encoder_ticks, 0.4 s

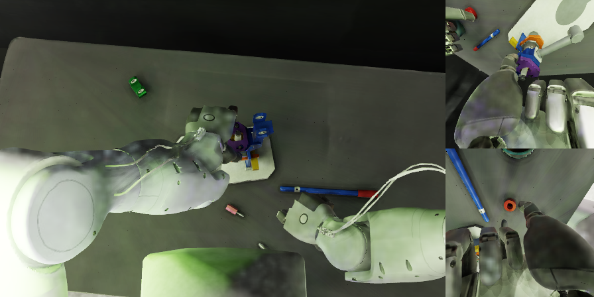R joints 120 -35 -76 124 -111 -10 -29, 302 -173 51, 16 -20 -97, -77 -64 1, 44, tips -54 -63 201, -52 -117 200, -29 -73 101, -9 -77 96, 10 -85 87. L joints 128 1 -62 99 -21 -29 -27, 464 -16 147, 5 -17 -98, 99 16 2, 61, tips -53 61 199, -53 136 198, -23 80 98, -2 81 92, 15 86 84. Camera 175 2 1053, 28 0 -96, 0 -100 0
3412,1645,1188,3461,786,1932,1720,44,-54,-63,201,-52,-117,200,-29,-73,101,-9,-77,96,10,-85,87,3506,2057,1346,3178,1809,1719,1738,61,-53,61,199,-53,136,198,-23,80,98,-2,81,92,15,86,84

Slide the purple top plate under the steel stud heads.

3412,1645,1188,3461,786,1932,1720,46,-54,-64,201,-52,-117,200,-29,-73,101,-9,-77,96,10,-85,87,3504,2063,1350,3172,1811,1722,1734,18,-53,61,199,-53,136,198,-23,80,98,-2,81,92,15,86,84
